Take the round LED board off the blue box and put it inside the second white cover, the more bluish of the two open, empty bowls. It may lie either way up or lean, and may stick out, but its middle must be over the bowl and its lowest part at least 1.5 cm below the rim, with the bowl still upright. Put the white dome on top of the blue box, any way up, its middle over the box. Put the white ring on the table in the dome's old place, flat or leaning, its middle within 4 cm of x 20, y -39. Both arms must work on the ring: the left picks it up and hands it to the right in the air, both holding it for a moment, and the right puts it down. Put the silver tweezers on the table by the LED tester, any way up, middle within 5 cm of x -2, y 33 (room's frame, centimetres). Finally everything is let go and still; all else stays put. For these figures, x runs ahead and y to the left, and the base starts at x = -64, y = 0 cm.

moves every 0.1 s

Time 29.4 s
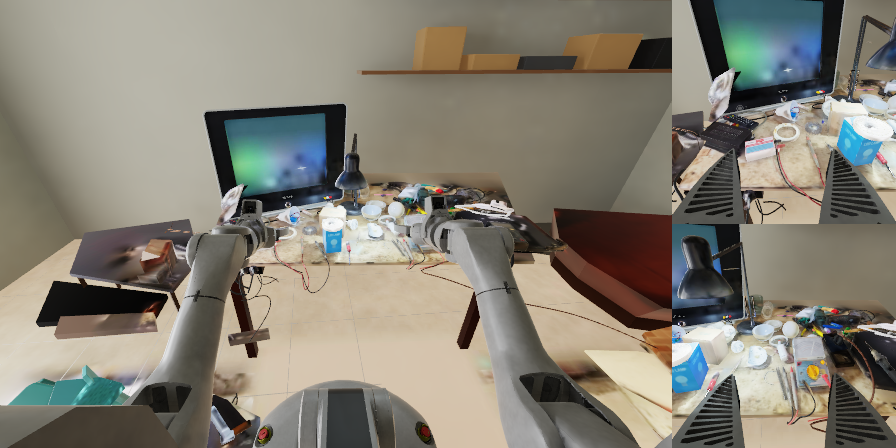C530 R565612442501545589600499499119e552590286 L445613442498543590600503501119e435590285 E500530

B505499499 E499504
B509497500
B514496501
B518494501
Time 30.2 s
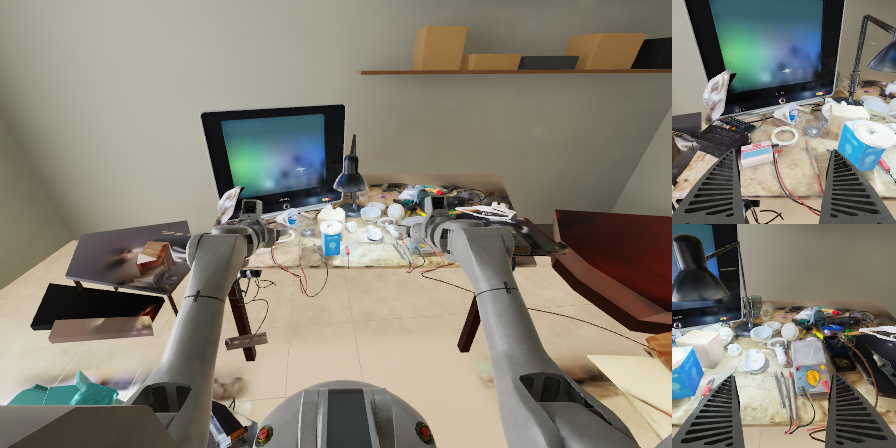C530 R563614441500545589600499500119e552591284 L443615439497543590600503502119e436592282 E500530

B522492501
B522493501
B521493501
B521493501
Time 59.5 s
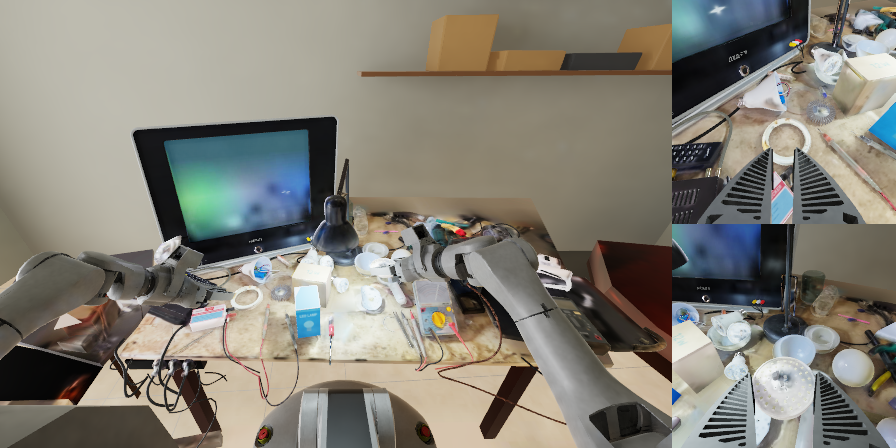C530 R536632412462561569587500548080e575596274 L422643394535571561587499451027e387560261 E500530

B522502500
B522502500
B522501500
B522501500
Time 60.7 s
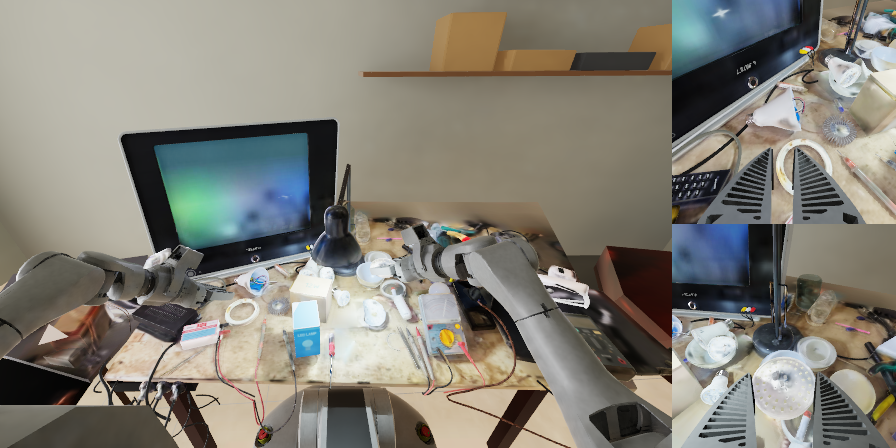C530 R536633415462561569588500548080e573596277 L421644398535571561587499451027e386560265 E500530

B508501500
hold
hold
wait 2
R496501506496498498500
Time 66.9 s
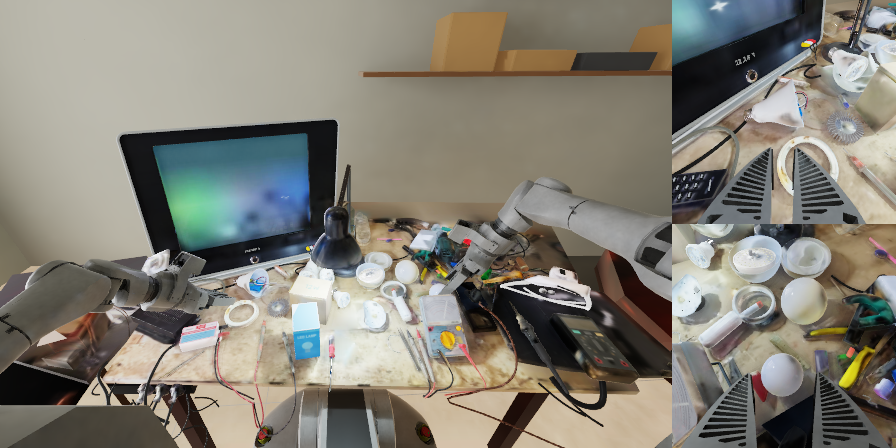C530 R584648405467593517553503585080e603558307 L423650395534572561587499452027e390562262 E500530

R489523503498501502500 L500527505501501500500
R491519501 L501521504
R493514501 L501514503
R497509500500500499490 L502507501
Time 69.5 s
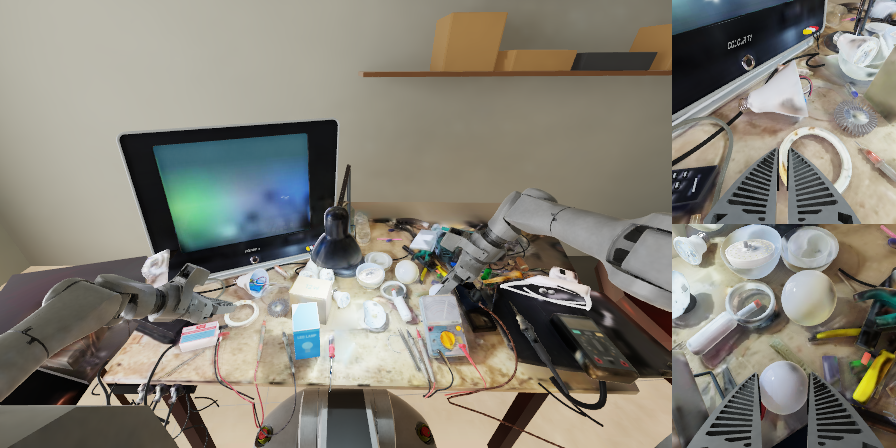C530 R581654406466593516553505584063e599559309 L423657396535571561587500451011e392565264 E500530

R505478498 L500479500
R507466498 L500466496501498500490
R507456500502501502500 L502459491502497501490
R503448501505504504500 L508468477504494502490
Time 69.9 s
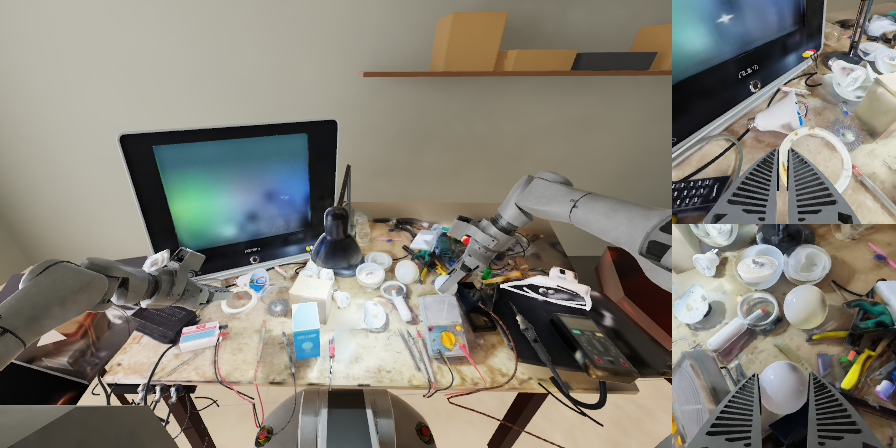C530 R583643404466593516553505584063e605556307 L424644396533570564588501453011e389562260 E500530

R500444499507507504500 L512477466507490502490
R493454491507508505500e538487468 L520490455507489502490
R486463484508507506500e534492464 L522493452506489501490
R475477477508506506500 L521490454507489500490
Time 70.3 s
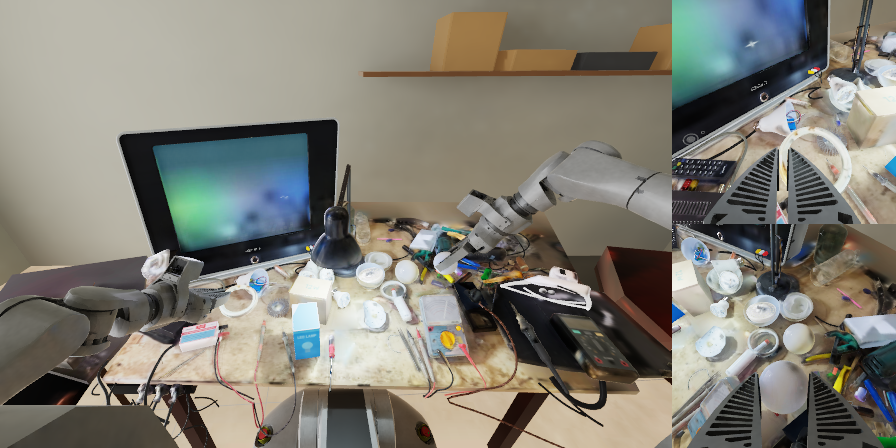C530 R578621404460586532562500579063e620551296 L428632384518561577594511469011e392569237 E500530

R463496465506505507500 L519488456508489501490
R456507458505504507500 L517485458509488501490
R456510458505504507500 L516482460509488501490e532512447
R454510458505503507500 L515486464508489501490
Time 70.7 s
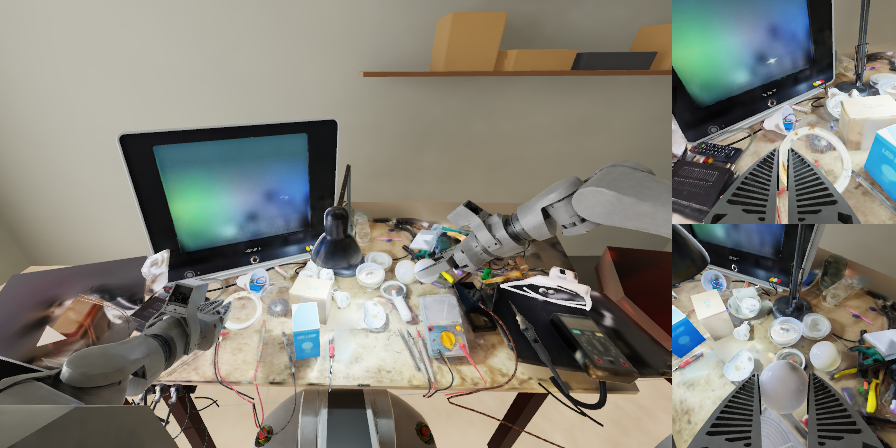C530 R558618390453576545568498573063e629554277 L435624366501549587598518489011e404576214 E500530

R452507460506503508500e509508458 L512487469507490500490
R450504462506503508500e504513464 L507490478505493500490
R445514455503503508500 L504493484503495500490
R444510460502502506500 L502497492
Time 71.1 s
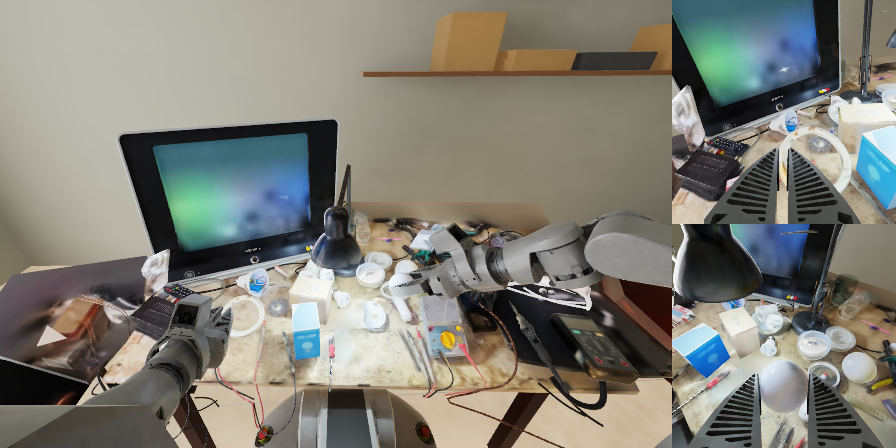C530 R542618378450567554572498569063e631556264 L438621359493544590598519498011e410575205 E500530

R444502468502501505500 L500499497
R441496475501500504500e473547503
R439497477e463554513
R437493482499499501500 L499498501
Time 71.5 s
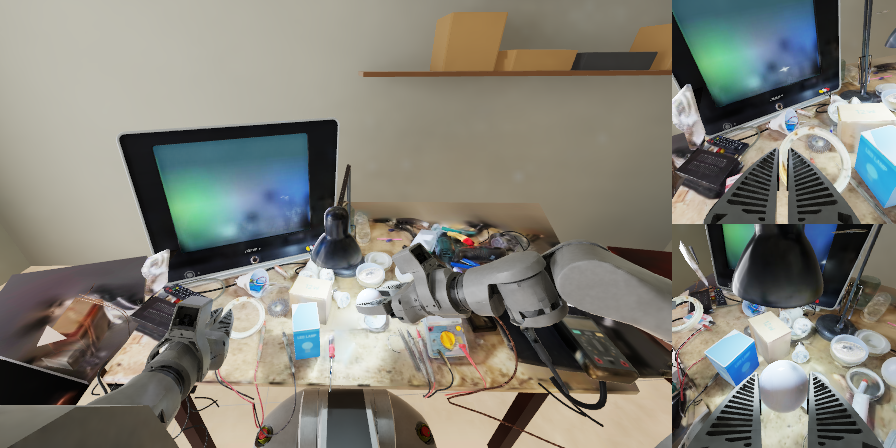C530 R518621365449566555573500568062e620574266 L438621358493544590598519499011e411575204 E500530

R436489486499498500500 L499498501
R438487494499497499500
R439488498497497498500
R447490506496497496500
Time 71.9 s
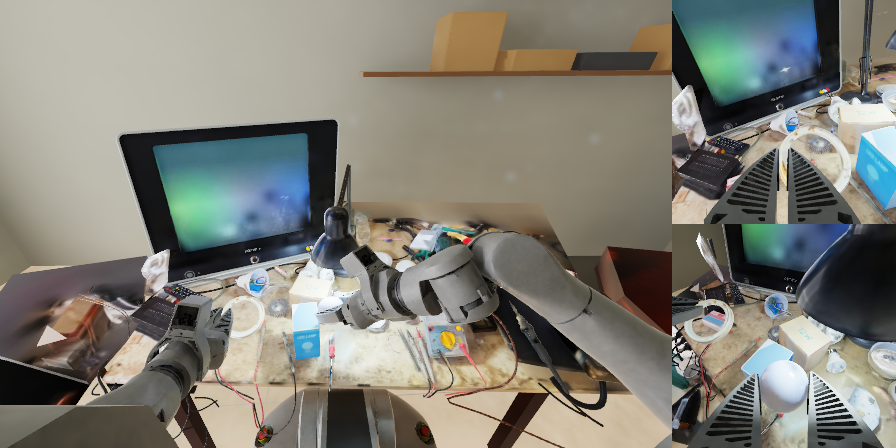C530 R498621360451570551572500569062e600586278 L438621358492543590598519499011e411575204 E500530

R452490512495495495500e458485560
R466497514496496496500e479478547
R482497522500500498500
R490506511
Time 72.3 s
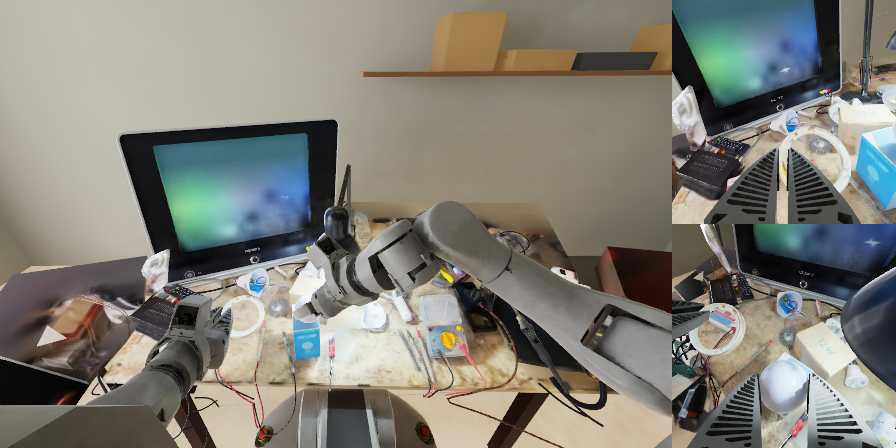C530 R484622363454577544568500573062e588582295 L438620358492543590598519499011e411575204 E500530

R494510505e508492506
R497507501e511491505
R503496508
R501497504
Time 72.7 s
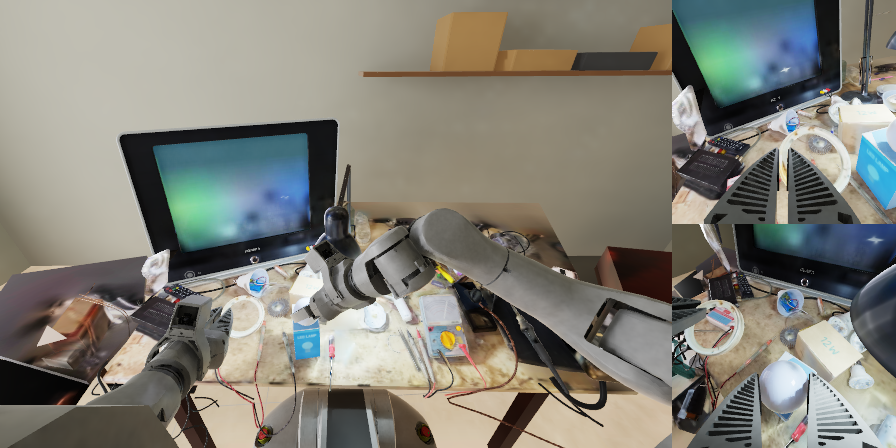C530 R483625364453577544568500573062e590580296 L438620358492543590598519499011e411575204 E500530

R499498502
R499498502
R499498502
R499498501
hold
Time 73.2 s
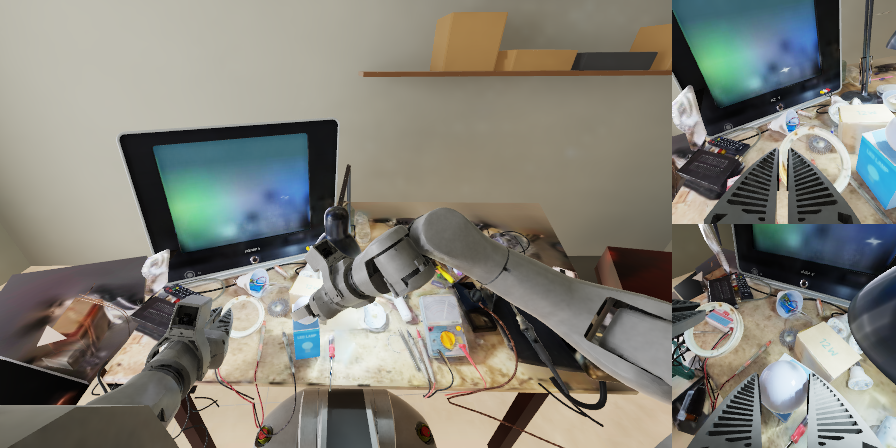C530 R483625364453576544569500573062e590580296 L438620358492543590598519499011e411575204 E500530

hold
hold
R499500500500500500534
R500500500500500500534
R500500500500500500520
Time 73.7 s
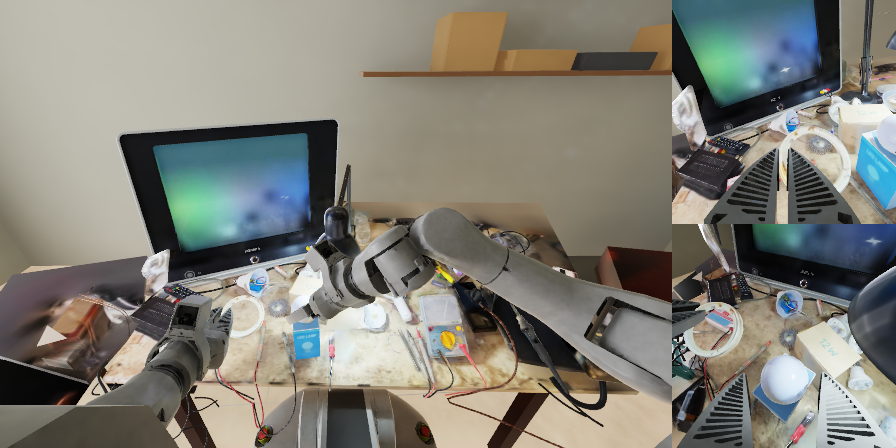C530 R483625364453577544569500573093e590580296 L438620358492543590598519499011e411575204 E500530

hold
hold
hold
hold
R505491495501499501500
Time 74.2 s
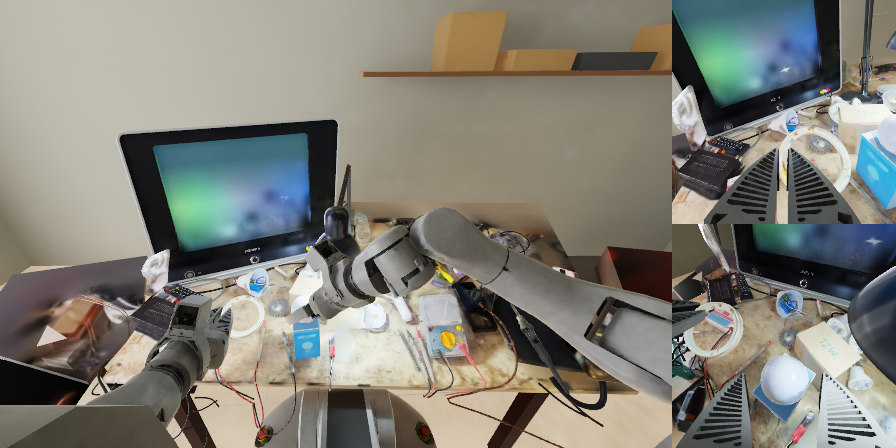C530 R483624364453576544568500573094e591579296 L438620358492543590598519499011e411575204 E500530

R510483490502498502500
R513476487503497503500e531486496
R512474483503497504500e535482495
R496472489503495503474
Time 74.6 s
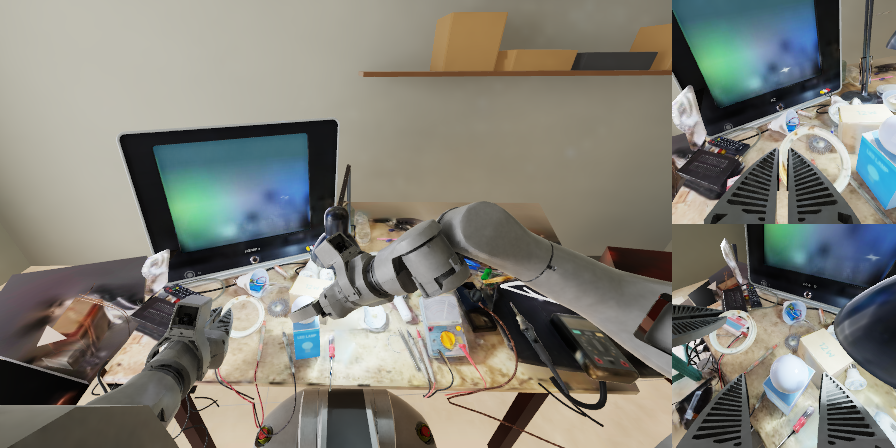C530 R486615358447572544565501576087e599575295 L438620358492543590598519499011e411575204 E500530

R479473492503493502474
R463482499508491502471
R456494503512491503484e483506505
R454504504513491504481e487512496
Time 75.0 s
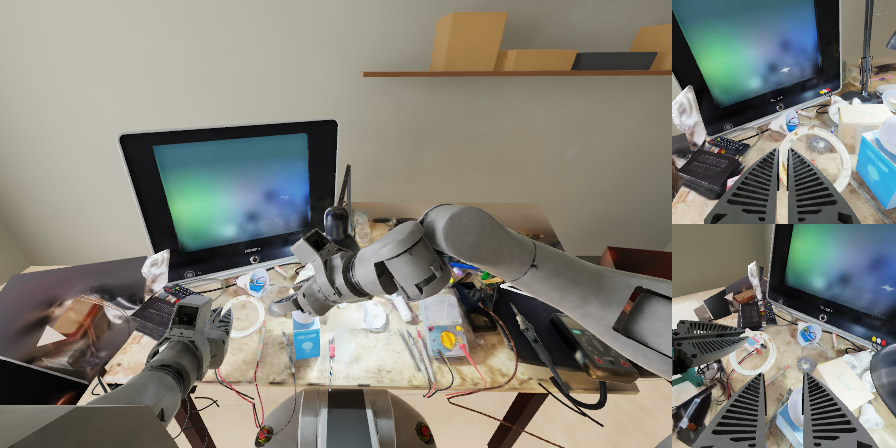C530 R474610358441566546557494582048e596575298 L438620358492543590598519499011e411575204 E500530

R455504509515492505489
R462511506512494504488
R469512505509496504494
R481511505505498502500
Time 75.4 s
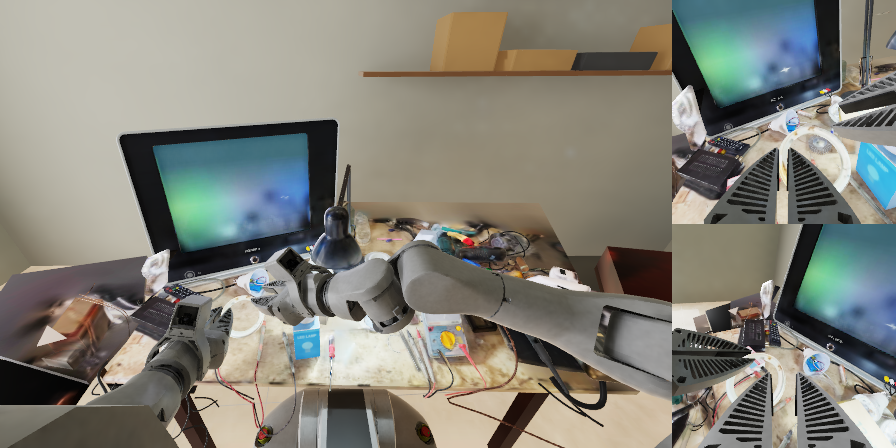C530 R457613363432552552550481584030e592580295 L438620358492543590598519499011e411575204 E500530

R490512504
R495507503
R498502501
hold
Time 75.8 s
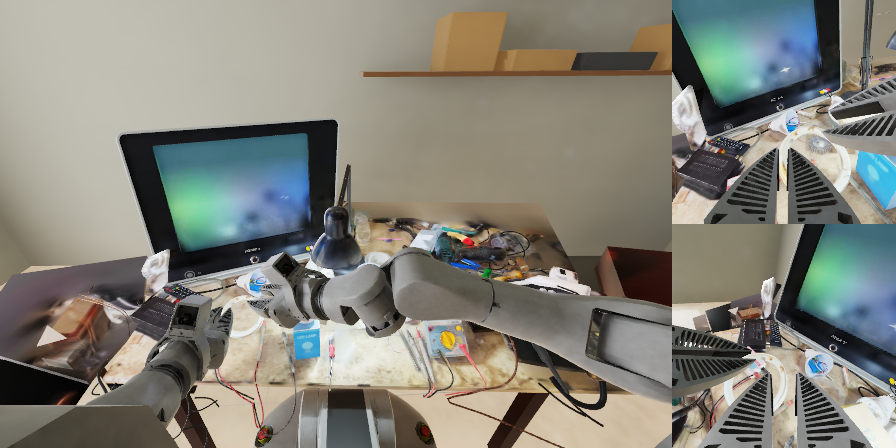C530 R455615364432552552550481585030e591581295 L438620358492543590598519499011e411575204 E500530

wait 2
R497507502499500501500
R495512505498500502500
R494515506
R493516506
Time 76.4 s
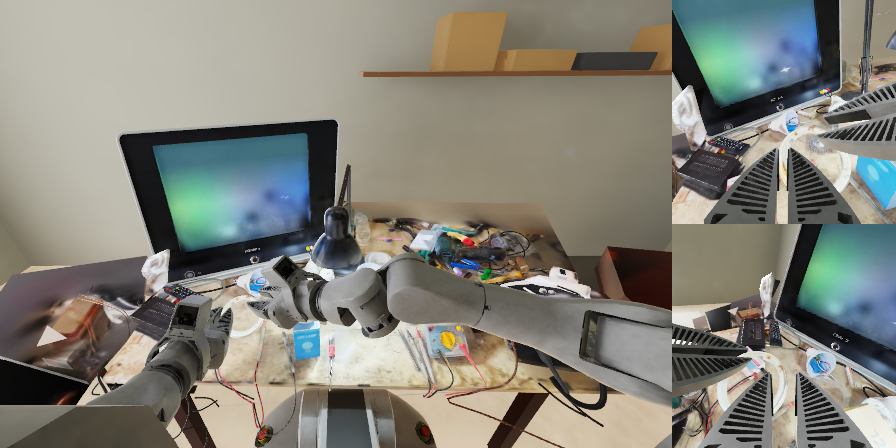C530 R453619366431552551550483585030e590581294 L438620358492543590598519499011e411575204 E500530

R494513504
R495509503
R497505501
R499502499
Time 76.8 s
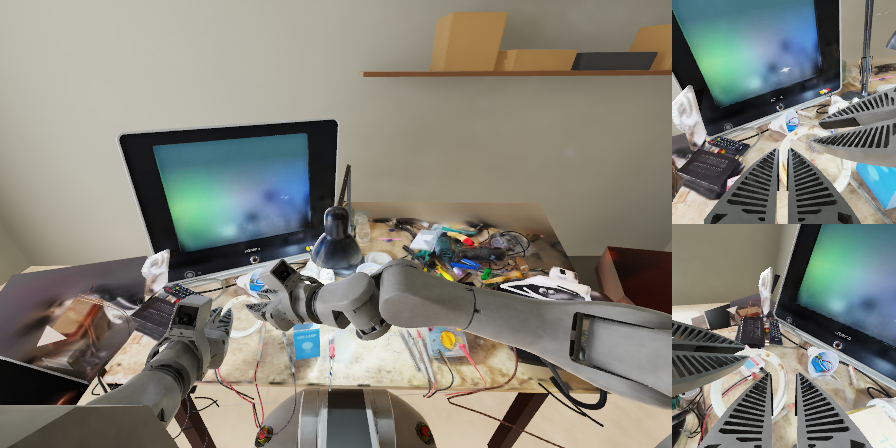C530 R452622367431552551550483585030e588582294 L438620358492543590598519499011e411575204 E500530

R500501499499500500470
R500501499499500500470
R501501501500500500487
R501501501500500500487
R501500501500500500487
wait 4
L500500500500500500518
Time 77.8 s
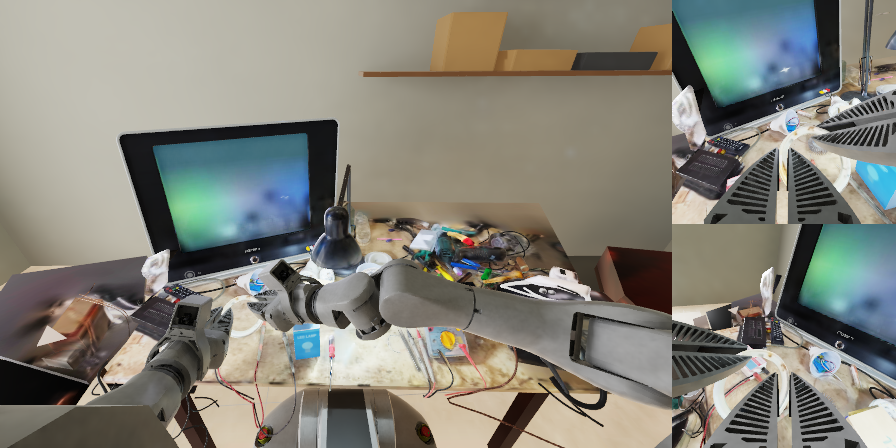C530 R451622367431552550550484585014e588582294 L438620358492543590598519499012e411575204 E500530

L500500500500500500518
L500500500500500500515
hold
hold
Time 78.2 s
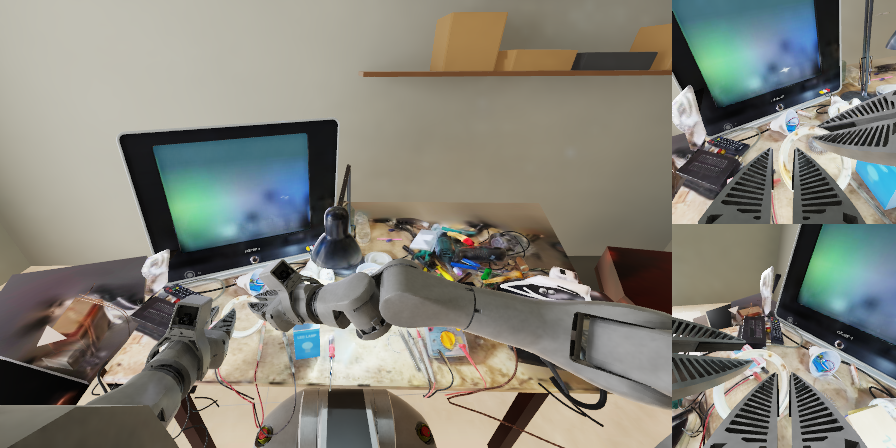C530 R452623367431552550550484585014e588582294 L438620358492543590598519499027e411575204 E500530

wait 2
L501494493
L502489486
R507490498 L500486483
R513480496 L498486482
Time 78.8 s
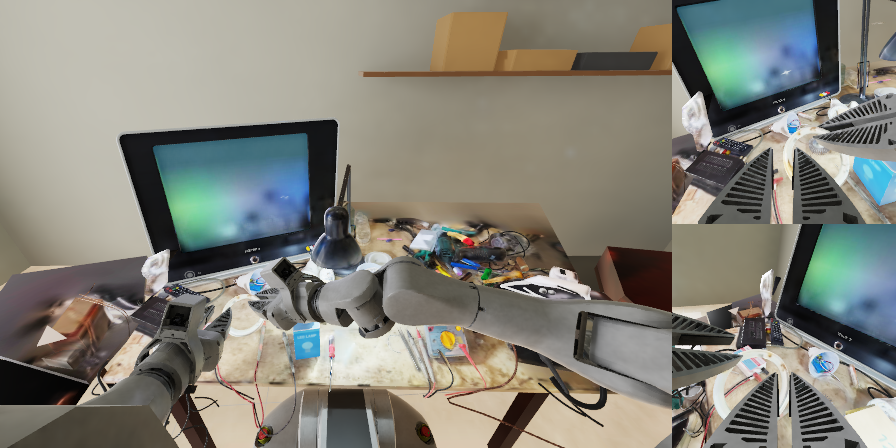C530 R453620366431552550550484585013e590581294 L438615354492543590598520500027e411572200 E500530

R528474493499501499490 L488488487
R540470491498502498490 L478491493
R552481488497503497490 L476493496
R558493486495504496490 L478493498
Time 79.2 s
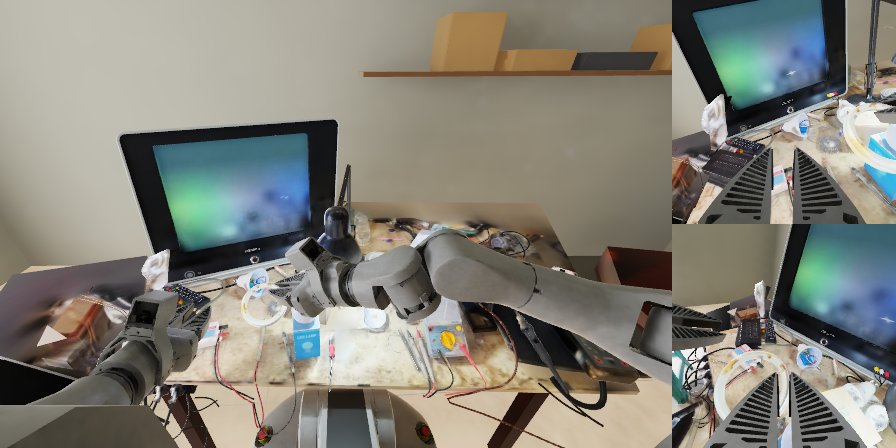C530 R469609363433555550552486584013e602576293 L428611351492543590598520500027e410566194 E500530

R562501486494505495490e538486478 L484495499
R563501488494505495490e538483476 L490497499
R562508492493504495490 L496499499
R563510501493504495490
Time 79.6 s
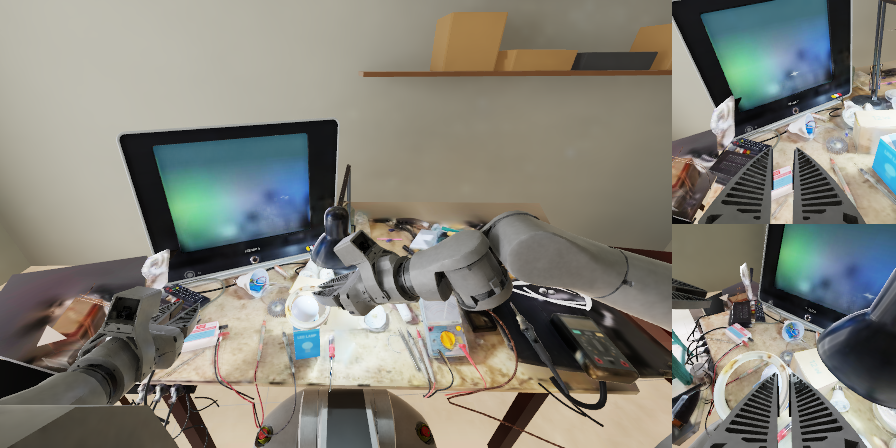C530 R494609361440563549557490582013e617567285 L424609351492543590598520500027e410564193 E500530

R560510515494505496490 L502501499
R557510525495505497490
R555511531495505497490
R554510534496505497490e508490495 Le495496501
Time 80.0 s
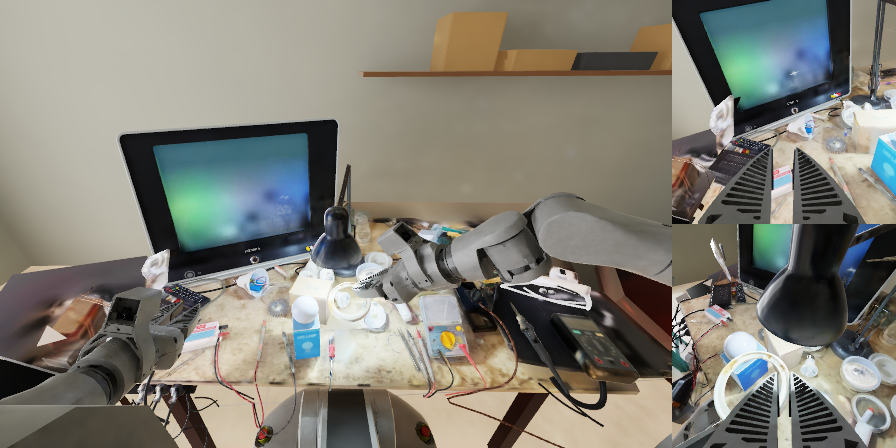C530 R516612371445569548561493579013e626558280 L425609351492543590598519499027e410564192 E500530

R553507535496505497490e503494499 Le494495501
R553516528493504496490
R553513531494504496490
R552510533496504497490
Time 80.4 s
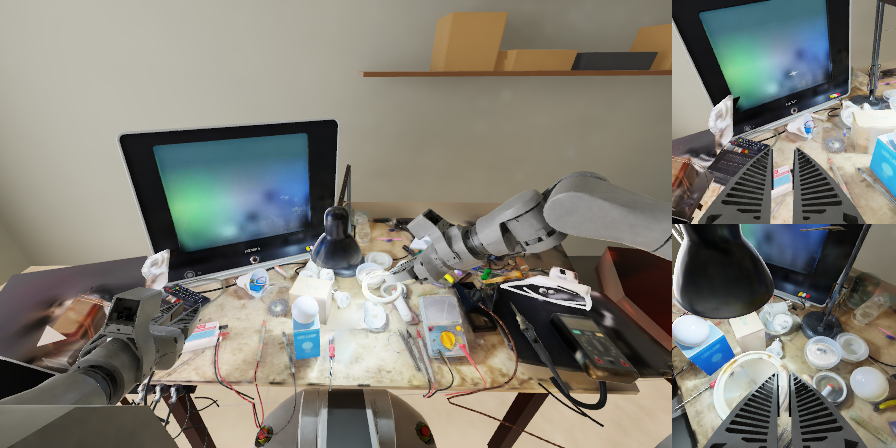C530 R535617382451574545564496576013e626556281 L425609351492543590598519499027e409563193 E500530

R552510532496504497490
R551509533495505497490e493502513
R549507534495505497490e490503517
R547508532495504498490
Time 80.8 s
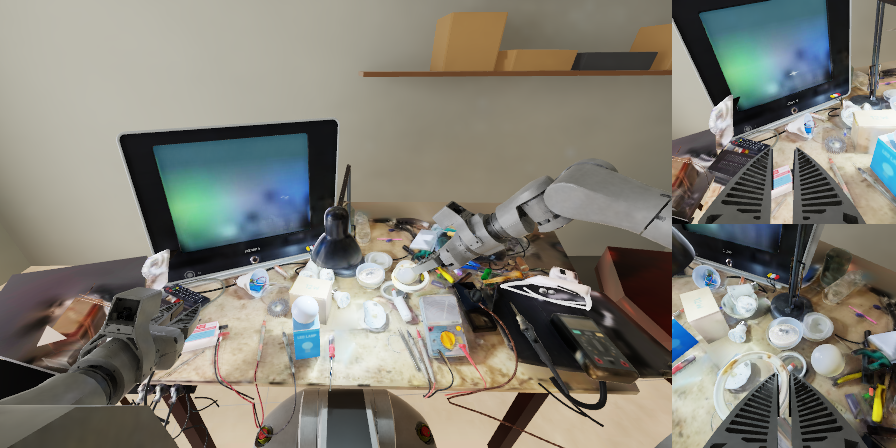C530 R556621396457579543569498573013e624555286 L425609351492543590598519499027e409563193 E500530

R548508532495504498490
R548504535497504498490
R541509536498503498490
R536516535498503499490 Le495496502
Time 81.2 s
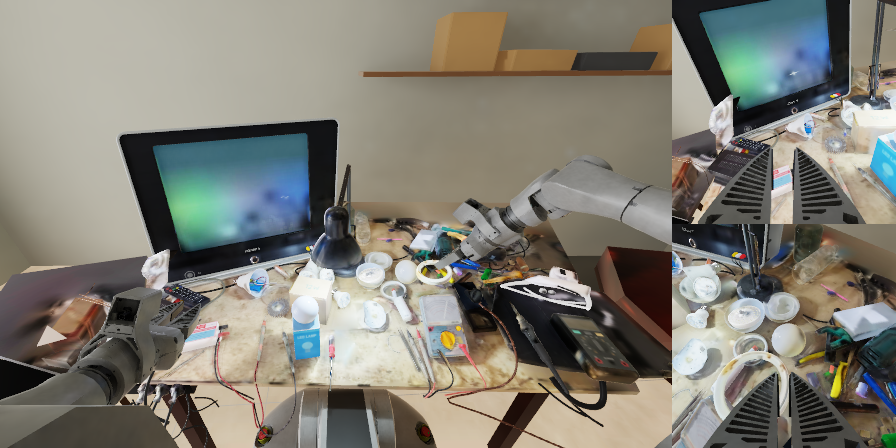C530 R577628408463584539573500569013e619554294 L425609351492543590598519499027e409563193 E500530

R522529530 Le494495502
R511540525
R502545515
R497543508
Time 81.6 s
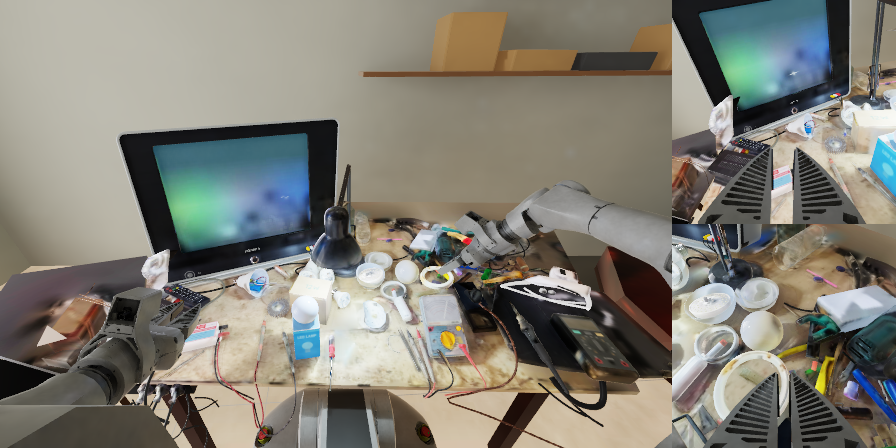C530 R585644419464584540574500567013e609559302 L425609351492543590598519499027e408562193 E500530

R496540501
R495536498
R496525498e483511504
R496517498e487508504
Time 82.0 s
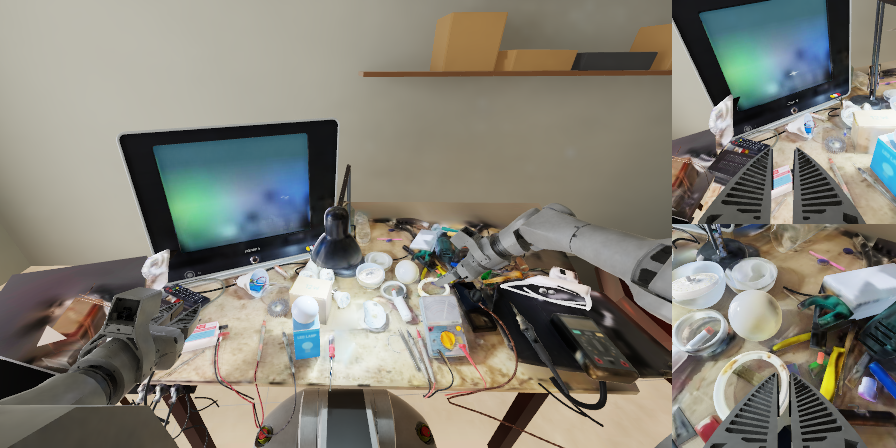C530 R586655419464584540574500568013e603563304 L425609351492543590598519499027e408562193 E500530

R495510498
R497504499
R498502499
R498502499
R498502499
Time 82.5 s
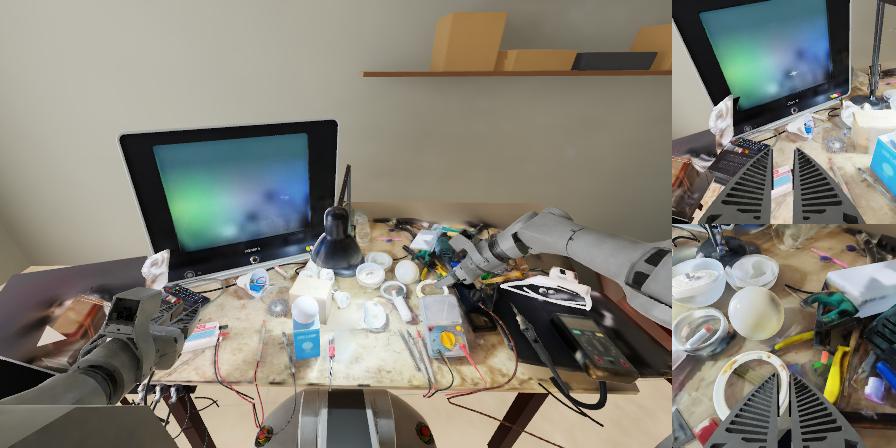C530 R585657419464584540574500568013e601564304 L425609351492543590598519499027e407562193 E500530

R499502499
hold
hold
hold
R500501499499500499515
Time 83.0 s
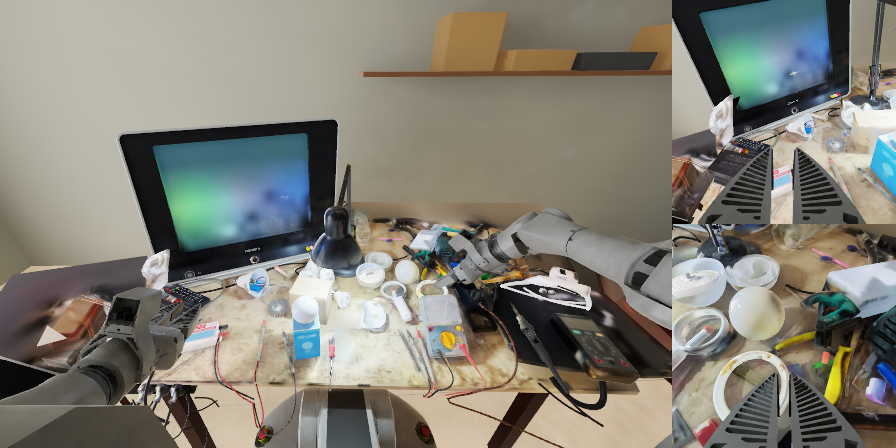C530 R584657419463584539573500568013e601564304 L425609351492543590598519499027e407562193 E500530

R500501499499500500515
R500499501500500500513
R500497502
R500497502
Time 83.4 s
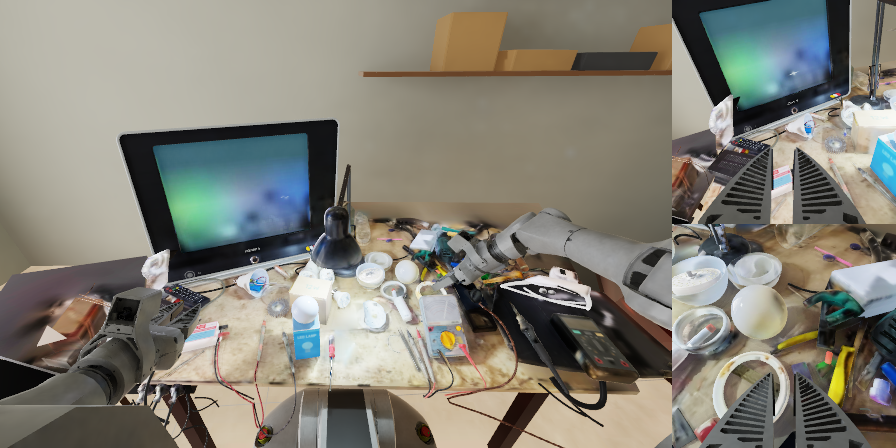C530 R584658418463585539573500568025e601564304 L425609351492543590598519499027e407562193 E500530

R502499501
hold
R499489501
R499479500
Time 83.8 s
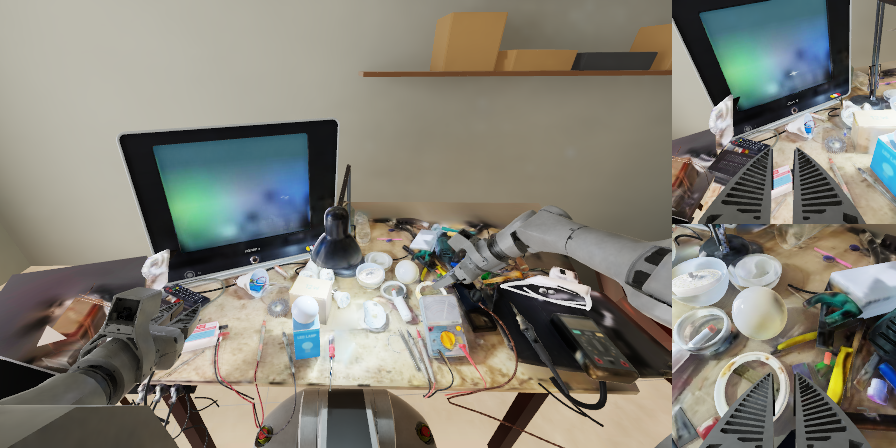C530 R584655418464585538573500568026e603563304 L425609351492543590598519499027e407562193 E500530

R503465499
R506456498
R509459495
R510465492
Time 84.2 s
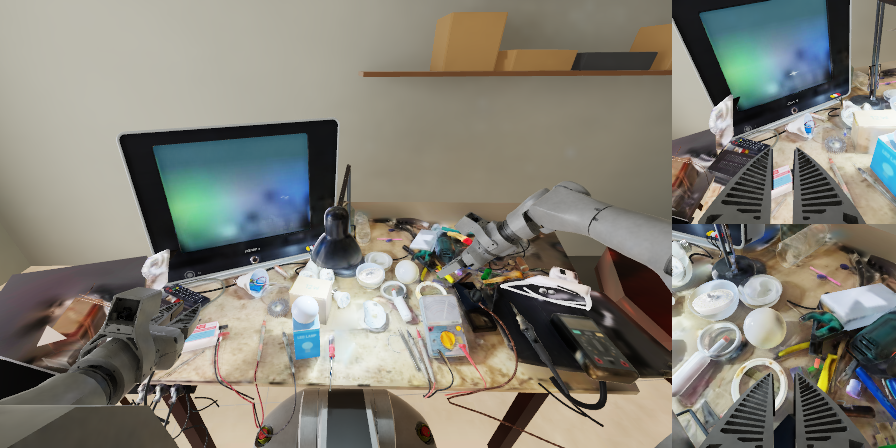C530 R586641416464585539573500568026e610559301 L425609351492543590598519499027e407562193 E500530

R508475493
R507482496
R503490498
R500495500
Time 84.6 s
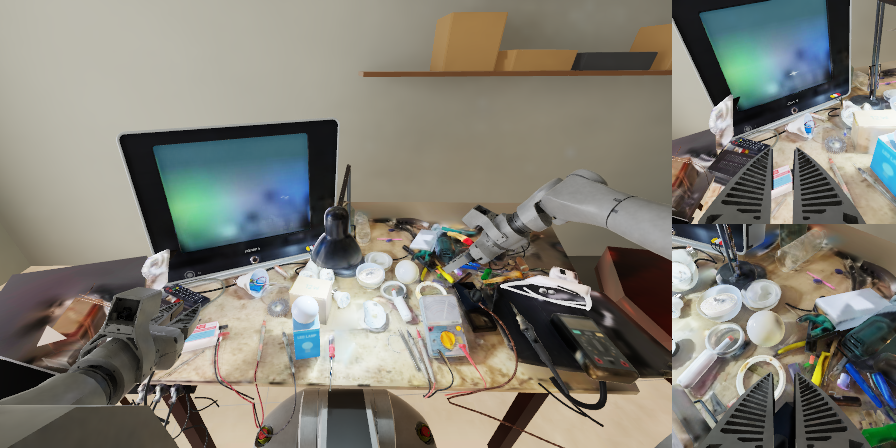C530 R588636415464585539573500568026e614556299 L425609351492543590598519499027e407562193 E500530

R499497501
R499497501
R499497501
R499498501
R499498500
hold
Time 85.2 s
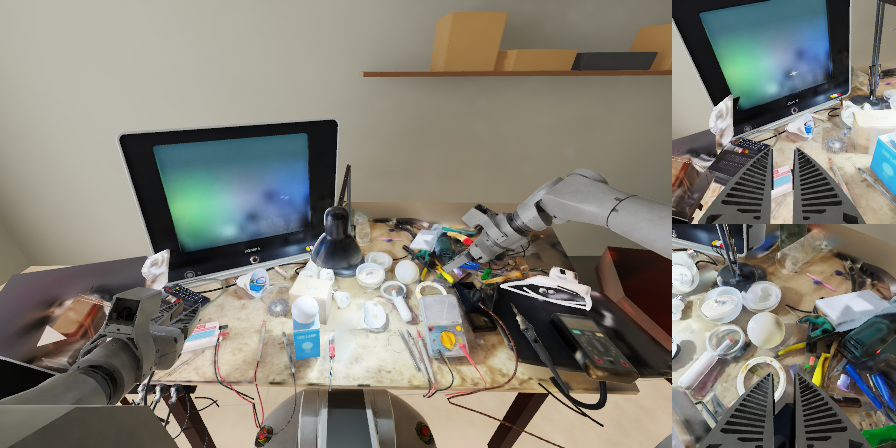C530 R588635415464585539573500568026e614556299 L425609351492543590598519499027e407562193 E500530

hold
hold
hold
hold
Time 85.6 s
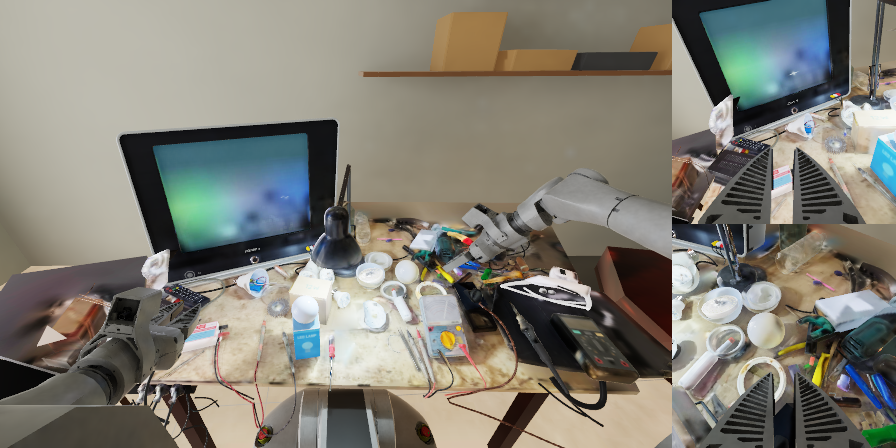C530 R588635415464585539573500568026e614556299 L425609351492543590598519499027e407562193 E500530

hold
hold
hold
hold
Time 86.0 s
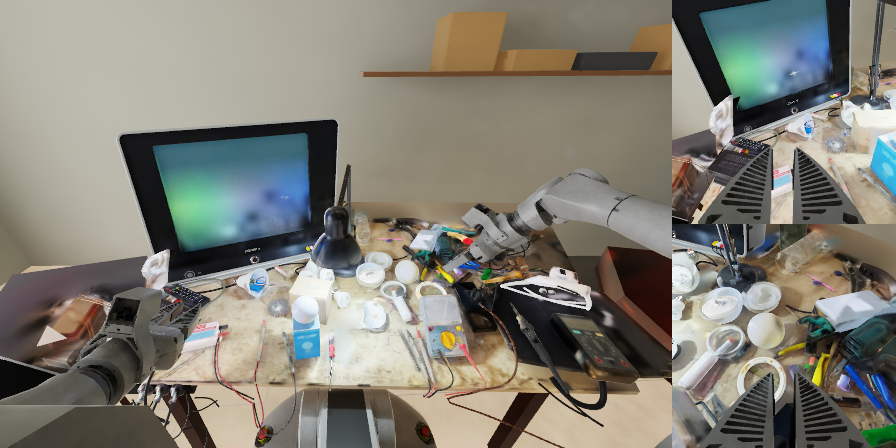C530 R588635415464585539573500568026e614556299 L425609351492543590598519499027e407562193 E500530

hold
hold
hold
hold
